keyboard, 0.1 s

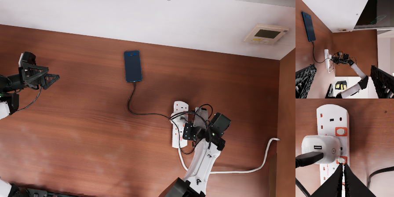R 172 917 114, -21 91 37, 96 26 -9, 0. L -362 752 292, 97 -3 24, -1 -100 -9, 88. Camera 963, 0 97 25, 100 0 0

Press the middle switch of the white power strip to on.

-
